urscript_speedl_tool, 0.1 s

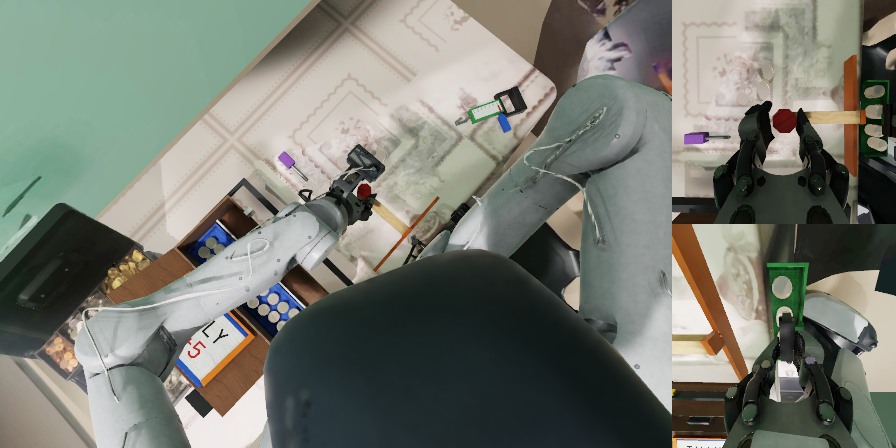R 211 997 74, 10 99 11, 74 0 -67, 18. L 60 958 222, 46 74 49, 75 -3 -66, 30. Camera 1054, 0 99 16, 100 0 0

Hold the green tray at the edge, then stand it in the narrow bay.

speedl(in_tool([0.000, 0.000, 0.000, 0.00, 0.00, 0.00]), a=5) # right
rq_move(255) # right
speedl(in_tool([0.000, -0.004, 0.001, 0.00, 0.00, 0.00]), a=5) # left
rq_move(255) # left
